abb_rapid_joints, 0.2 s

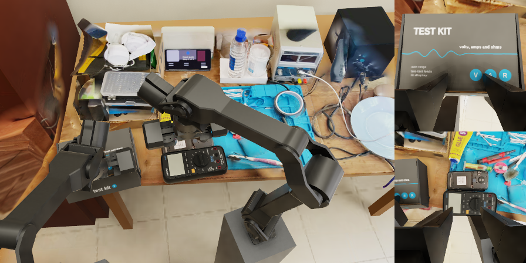R joints 35 75 72 -73 12 41, 231 -112 173, 31 -4 -95, -14 -99 0, 42. L joints -30 77 46 -33 -11 -23, 278 108 70, 46 -4 -89, -9 -100 0, 55. Camera -179 10 859, 51 -19 -84, -36 -93 0
T_ROB_R: MoveAbsJ [34.9,75.5,71.5,-72.6,12.0,41.5], vmax, fine, tool0;
T_ROB_R: g_MoveTo 42.0;
T_ROB_L: MoveAbsJ [-30.0,77.2,45.7,-33.3,-11.2,-22.6], vmax, fine, tool0;
T_ROB_L: g_MoveTo 54.8;

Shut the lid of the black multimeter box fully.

T_ROB_R: g_MoveTo 43.1;
T_ROB_L: MoveAbsJ [-30.1,77.2,45.7,-33.2,-11.3,-22.7], vmax, fine, tool0;
T_ROB_L: g_MoveTo 56.9;
